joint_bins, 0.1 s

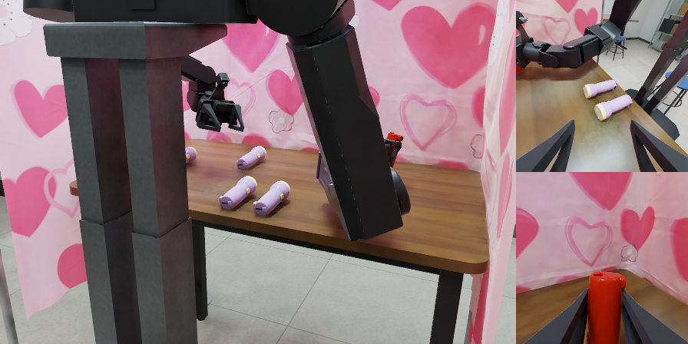R joints -20 12 33 -76 -26 -54 -12, 550 -257 109, 89 -44 11, -44 -90 -1, 36. L joints 78 -31 -110 63 9 -69 65, 402 122 148, -52 -79 -33, -85 52 11, 65. Camera -569 -399 377, 87 40 -30, 42 -91 0

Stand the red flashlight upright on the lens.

128 128 127 130 127 129 126 86 128 128 128 128 128 128 128 169
